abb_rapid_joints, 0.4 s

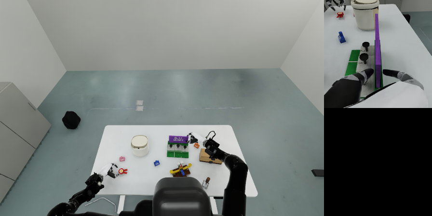R joints 90 -20 -48 55 -3 -5 20, 571 -149 68, 11 87 -48, 99 -12 0, 16, tips -25 138 199, -32 173 214, -39 127 163, -60 130 156, -81 134 150. L joints -15 68 -33 -91 58 9 6, 369 372 2, 16 -71 -69, 93 35 -14, 54, tips 28 106 189, 29 193 198, 37 127 148, 58 132 141, 79 136 135. Camera -72 22 1126, 69 1 -73, -2 -100 -3
T_ROB_R: MoveAbsJ [89.8,-20.5,-47.6,55.1,-3.0,-4.5,19.8], vmax, fine, tool0;
T_ROB_R: g_MoveTo 16.4;
T_ROB_R: Set_thumb [-24.7,138.1,199.0];
T_ROB_R: Set_index [-32.4,172.8,213.8];
T_ROB_R: Set_middle [-38.9,127.5,163.0];
T_ROB_R: Set_ring [-60.2,130.2,156.0];
T_ROB_R: Set_little [-81.5,133.7,150.1];
T_ROB_L: MoveAbsJ [-14.7,68.2,-33.0,-90.8,58.1,8.7,5.6], vmax, fine, tool0;
T_ROB_L: g_MoveTo 53.7;
T_ROB_L: Set_thumb [27.8,105.5,189.2];
T_ROB_L: Set_index [28.5,192.6,198.4];
T_ROB_L: Set_middle [36.9,126.9,148.1];
T_ROB_L: Set_ring [58.4,131.9,141.4];
T_ROB_L: Set_little [79.5,135.9,134.8];

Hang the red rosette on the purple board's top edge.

T_ROB_R: g_MoveTo 21.3;
T_ROB_R: Set_thumb [-24.6,138.6,198.7];
T_ROB_R: Set_index [-32.4,172.6,213.8];
T_ROB_L: MoveAbsJ [-15.7,64.2,-32.1,-90.3,60.6,10.0,7.9], vmax, fine, tool0;
T_ROB_L: g_MoveTo 58.7;
T_ROB_L: Set_thumb [27.9,106.2,189.3];
T_ROB_L: Set_index [28.6,192.4,198.5];
